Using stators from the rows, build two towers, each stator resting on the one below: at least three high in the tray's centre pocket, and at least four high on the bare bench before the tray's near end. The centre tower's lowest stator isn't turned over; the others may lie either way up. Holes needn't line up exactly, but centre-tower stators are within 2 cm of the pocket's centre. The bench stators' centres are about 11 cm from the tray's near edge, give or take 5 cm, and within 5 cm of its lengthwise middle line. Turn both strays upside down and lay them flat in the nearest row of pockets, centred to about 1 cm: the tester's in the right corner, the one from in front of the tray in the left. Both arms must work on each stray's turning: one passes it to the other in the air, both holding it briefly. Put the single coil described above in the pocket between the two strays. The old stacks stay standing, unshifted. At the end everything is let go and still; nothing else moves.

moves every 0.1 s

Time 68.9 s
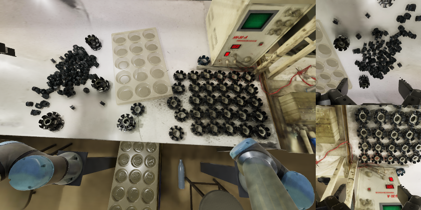C569 R637584315503587550400501504087 L369586332500588547400498505088

L505504499499500500460
L510509498499500500460
L523521496497501500460
L532529494495502500472
L544539493493503501489
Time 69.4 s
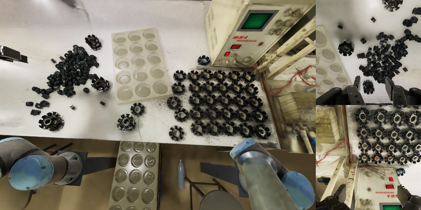C569 R637584315503587550400501504087 L378594330501590543400498506045

L549545491492502501500
L553549491492502501500
L553549490492502500500
L554548491492503500500
L554548491492503500500
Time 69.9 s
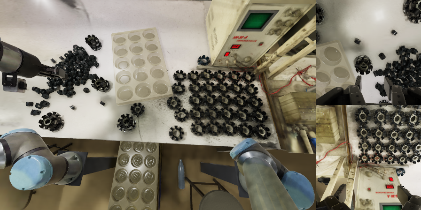C569 R637584315503587550400501504087 L402616326501595531401498511043

L554548491492503501500
L553549491492503501500
L554548490492502501500
L554549490492502501500
L554548490492502501500
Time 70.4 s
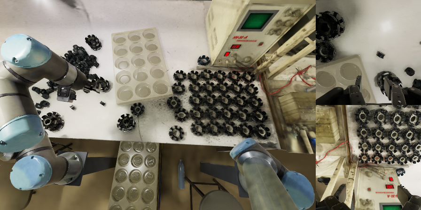C569 R637584315503587550400501504087 L427638321501598519401498515043

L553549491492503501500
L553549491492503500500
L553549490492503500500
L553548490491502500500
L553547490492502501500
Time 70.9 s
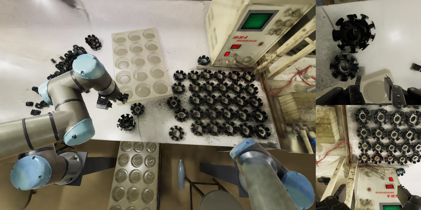C569 R637584315503587550400501504087 L451660316500600506402499519043

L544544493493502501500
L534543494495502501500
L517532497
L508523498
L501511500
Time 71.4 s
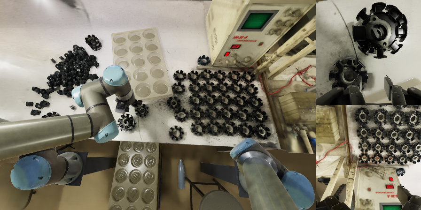C569 R637584315503587550400501504087 L462675314500600500402500521043

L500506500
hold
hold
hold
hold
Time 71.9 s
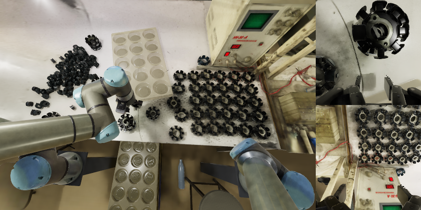C569 R637584315503587550400501504087 L462676314499600500402499521043

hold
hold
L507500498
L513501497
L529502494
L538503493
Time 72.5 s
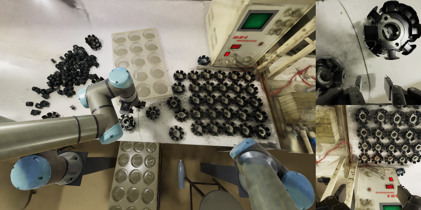C569 R637584315503587550400501504087 L468677313499600500402499521043

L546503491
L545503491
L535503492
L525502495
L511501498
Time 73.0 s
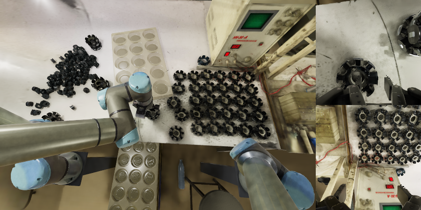C569 R637584315503587550400501504087 L484678309499600500402499521043

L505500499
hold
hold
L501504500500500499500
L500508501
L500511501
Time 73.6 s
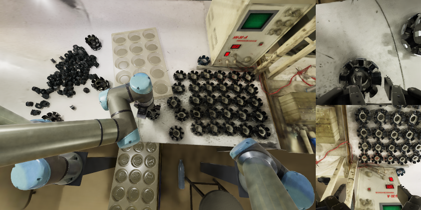C569 R637584315503587550400501504087 L485680309500600500402500521043

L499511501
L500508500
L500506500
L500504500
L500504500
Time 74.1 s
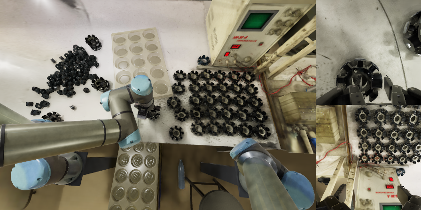C569 R637584315503587550400501504087 L485683309500600500402500521043

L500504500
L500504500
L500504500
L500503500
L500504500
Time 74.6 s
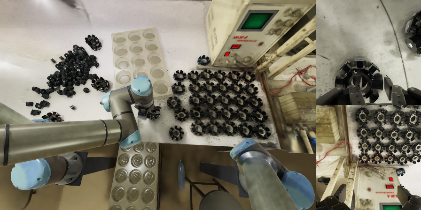C569 R637584315503587550400501504087 L485684309500600500402500521043

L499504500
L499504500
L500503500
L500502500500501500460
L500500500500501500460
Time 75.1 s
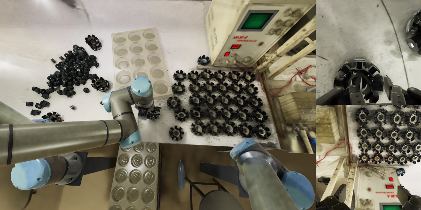C569 R637584315503587550400501504087 L485686309500600500402500521039

L500499500500500500460
L500498500500500500466
L500496500500500500466
L500494500500500500466
L501495501
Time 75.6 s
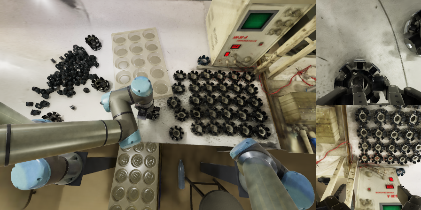C569 R637584315503587550400501504087 L484685309500600500402500521034

L502497501
L502498501
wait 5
R493499502502499499500 L500496500
R486498504504499498500 L500492500
R467496509510497497500 L500481500
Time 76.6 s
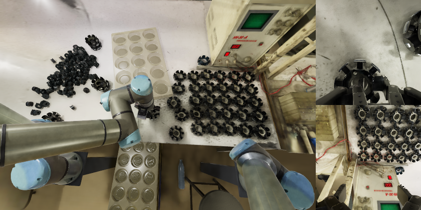C569 R634583316504585553400503503087 L485682309500600500402500521034

R453495513514496496500 L500473500
R437493516519494495500 L501460501500500497490
R431493517521494495500 L501454502500500495490
R425493515522492497500 L503447504498500490490
R424494514522490499500 L505446505497499487490
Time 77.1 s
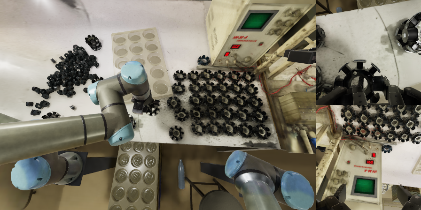C569 R604580324503564577401510495087 L485663310508600498403509521034

R423495512523487502500 L506444507497499484490
R423497511523486504500 L507444507497499483490
R423499507523484508500 L507443508497499482490
R422500505522482510500 L507443507496499482490
R422502502522478513500 L507442507496499482490
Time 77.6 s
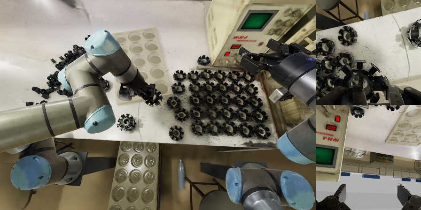C569 R568578328476530592404507473087 L488637313535593493408536518034

R421503500522475515500 L507442508496499482490
R423505496522472518500 L507443508497499482490
R451505496513481513500 L504464505498499489490
R453506494512481513500 L504464504498499489490
R470503496508488509500 L503479503499500493490
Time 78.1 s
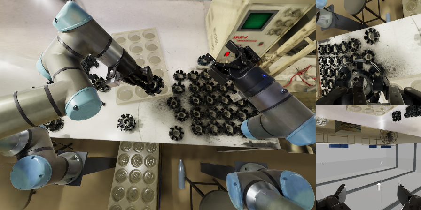C569 R541580327443496582418498443087 L491616316555583489418556514034

R453508493512478515500 L504463505498500488490
R448505489514473519500 L505458506497500487490
R435511485517464524500 L506444508496499483490
R438511483516464524500 L506445507497499483490
R448511484513467522500 L505454506497499486490
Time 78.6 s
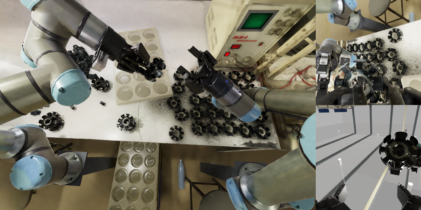C569 R516583322420457542455496411087 L493595318572568485433573510034

R453510485511470520500 L504462505498499488490
R468507489508479514500 L503476503498499492490
R478505493506486509500 L502485502499499495490
R492502497502494504500 L501493501
R496501499501497502500 L501497501
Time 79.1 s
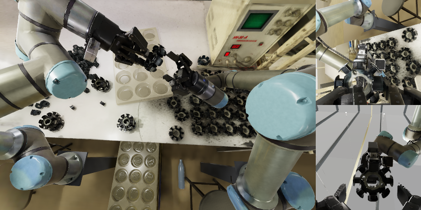C569 R504585318422440515481500402087 L494586320578560485440580508034

hold
hold
hold
hold
R494497500
R488494500
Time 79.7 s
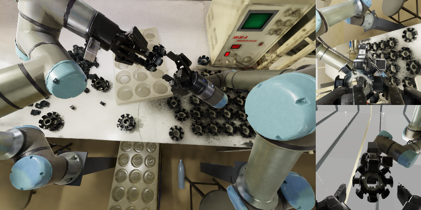C569 R503585318422440515481500402087 L494586320579560485440580508034

R483491500
R483491501
R488493501
R493495501
R496497501
